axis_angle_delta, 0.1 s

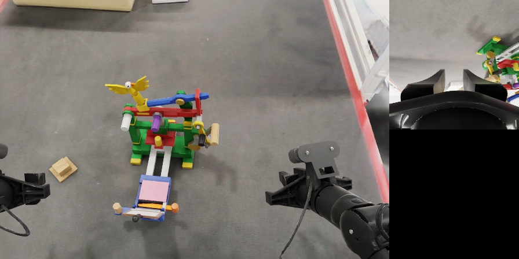R 307 -217 204, 64 22 -74, -28 96 4, 26. L 280 310 237, 67 2 -75, -3 100 1, 70. Camera 22 -23 795, 56 0 -83, 1 -100 0

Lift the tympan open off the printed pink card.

right position: 0.2 4.2 -1.0; rotation: 0.12 -0.40 0.91 7.7; gripper: 2.5
